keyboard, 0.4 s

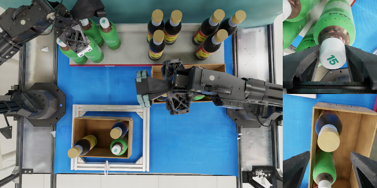R 72 580 48, -18 98 -2, -14 0 99, 54. L -217 595 216, 2 100 2, 55 1 -83, 28. Camera 870, -2 100 6, 100 2 0

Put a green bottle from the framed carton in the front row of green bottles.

R> a1 f11 L> a4 f11 w5 q4 x28
